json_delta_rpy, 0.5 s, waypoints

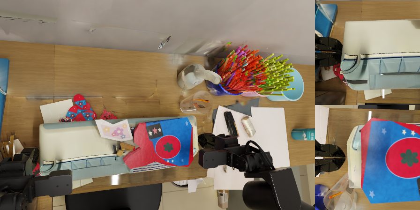R 282 -223 118, 24 8 -97, 97 3 24, 0. L 269 330 116, 31 -8 -95, -95 -1 -31, 0. Camera 316 197 842, 12 -33 -94, -4 -94 32

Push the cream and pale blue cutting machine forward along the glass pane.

{"right": {"position": {"x": -1.3, "y": 14.1, "z": 0.0}, "rotation": {"roll": 0.5, "pitch": -0.5, "yaw": -0.5}}, "left": {"position": {"x": 1.7, "y": -6.1, "z": 2.0}, "rotation": {"roll": 0.1, "pitch": -0.1, "yaw": 0.0}}}
